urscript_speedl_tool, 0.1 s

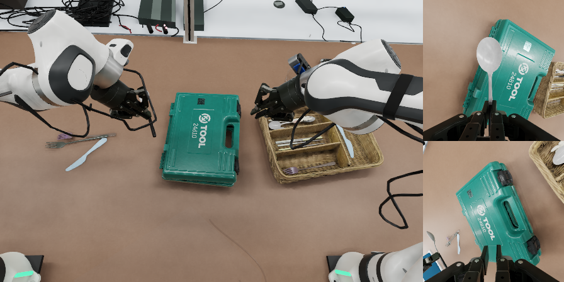R 167 638 418, -52 84 11, 75 52 -40, 16. L -152 677 427, 52 85 7, 80 -51 30, 9. Camera 903, 5 89 45, 100 -6 0

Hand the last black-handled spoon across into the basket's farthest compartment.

speedl(in_tool([-0.191, -0.149, 0.071, 0.37, -0.37, -0.78]), a=5) # right
rq_move(209) # right
speedl(in_tool([-0.080, 0.213, 0.124, -0.42, -0.21, 0.59]), a=5) # left
rq_move(255) # left
